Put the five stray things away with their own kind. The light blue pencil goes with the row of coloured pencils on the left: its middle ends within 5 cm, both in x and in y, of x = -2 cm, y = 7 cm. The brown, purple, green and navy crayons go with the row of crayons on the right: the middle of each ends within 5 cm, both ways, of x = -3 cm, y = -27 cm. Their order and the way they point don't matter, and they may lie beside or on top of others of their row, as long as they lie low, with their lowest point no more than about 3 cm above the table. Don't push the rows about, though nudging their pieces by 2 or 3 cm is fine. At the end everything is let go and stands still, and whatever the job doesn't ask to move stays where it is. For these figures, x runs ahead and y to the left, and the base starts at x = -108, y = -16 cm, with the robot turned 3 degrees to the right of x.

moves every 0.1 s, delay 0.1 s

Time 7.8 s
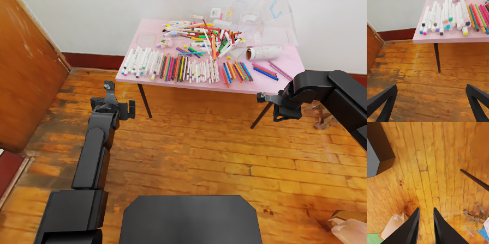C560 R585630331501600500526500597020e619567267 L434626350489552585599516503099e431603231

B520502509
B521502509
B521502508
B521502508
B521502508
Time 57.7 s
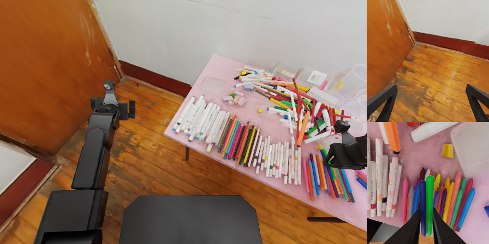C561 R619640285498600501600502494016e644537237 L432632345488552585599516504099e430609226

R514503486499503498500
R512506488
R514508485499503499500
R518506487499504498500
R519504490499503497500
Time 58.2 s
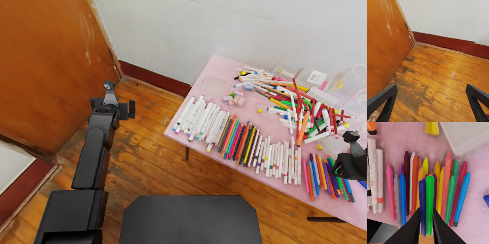C561 R622642279497600501599503489016e644534235 L432632345488552585599516504099e430609226

R516505493499502497500
R513506496499501497500
R511508497
R509509497
R507510497
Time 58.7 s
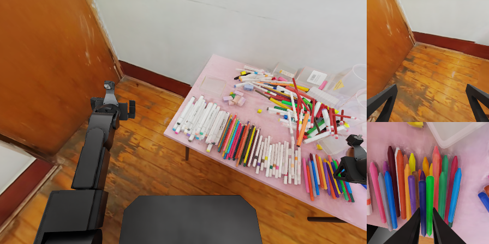C561 R625645277498600501599502487016e644534235 L432632345488552585599516504099e430609226

R508507497
R509503498e500503496
R509501499
R507501501
R507500503
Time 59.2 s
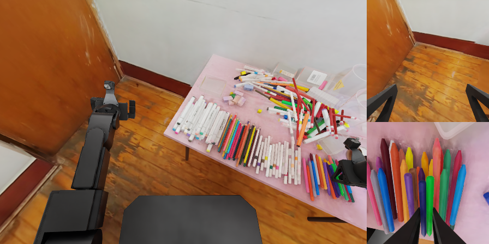C561 R625647276498600500599502487016e644536234 L432632345488552585599516504099e430609226

R508500503
R506499502
R503499502
R501499501
hold
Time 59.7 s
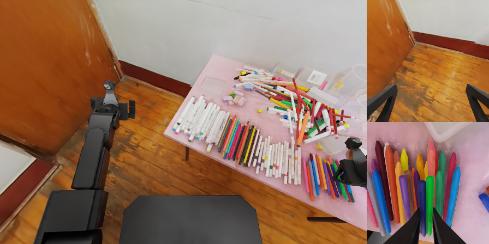C561 R626647276500600500599500487016e644536234 L432632345488552585599516504099e430609226

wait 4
R501499500500500500515
R501498500500500500515
R501490500500500500510
R500483500
R500469500
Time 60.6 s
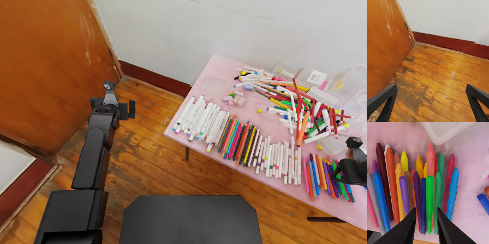C561 R627646276501600500599499487029e644535234 L432632345488552585599516504099e430609226

R496460499
R493455497
R490455495
R488471493
R488487493
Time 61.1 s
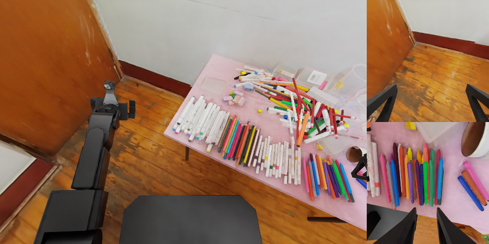C561 R628628275502600500599498487029e646520232 L432632345488552585599516504099e430609226

R488498491
R489498490
R491498487
R492498485
R493499488
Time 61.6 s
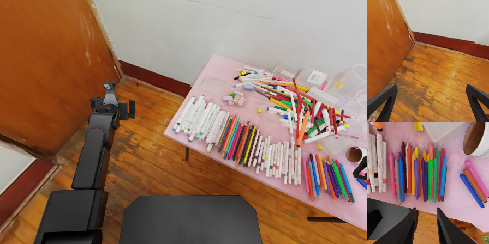C561 R625626274501600502599499487029e646516232 L432632345488552585599516504099e430609226

R494500490
R496500492
R496500492
R496500492
R496500492
R497499495
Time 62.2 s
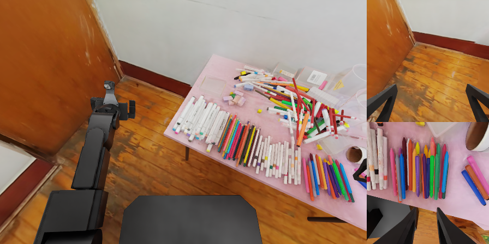C561 R624626272500600501599500487029e646516232 L432632345488552585599516504099e430609226

R498499497
hold
hold
hold
hold
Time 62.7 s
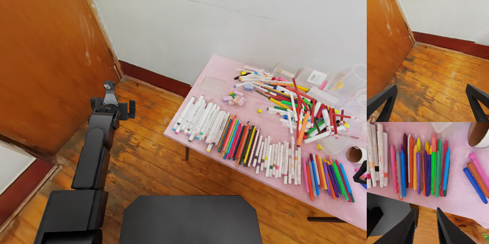C561 R624626271500600500599500488029e646515232 L432632345488552585599516504099e430609226

hold
hold
hold
hold
hold
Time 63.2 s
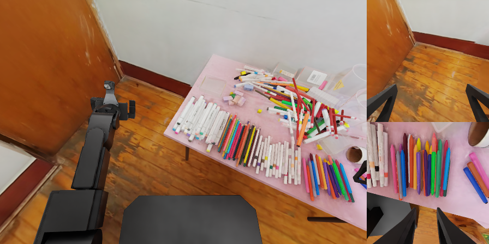C561 R623626271500600500599500488029e646515232 L432632345488552585599516504099e430609226

hold
hold
hold
hold
hold
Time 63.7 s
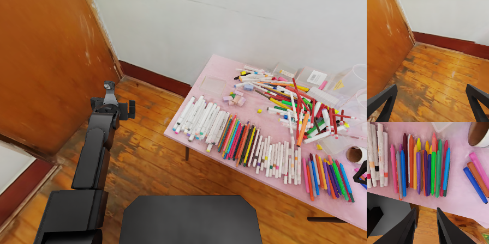C561 R623626271500600500599500487029e646515232 L432632345488552585599516504099e430609226

done
